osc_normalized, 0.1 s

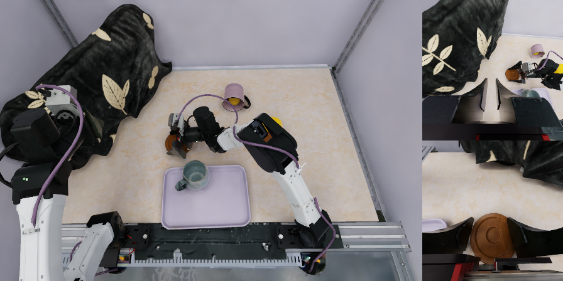R 345 164 29, 4 96 -27, 100 -4 1, 86. L 261 318 299, 93 -5 -37, -2 -100 9, 20. Camera -113 -17 855, 49 2 -87, 0 -100 -2

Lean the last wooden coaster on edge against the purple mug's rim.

[0.014, 0.014, 0.082, 0.000, -0.005, 0.002, -0.99, 0.000, 0.000, 0.000, 0.000, 0.000, 0.000, 0.55]
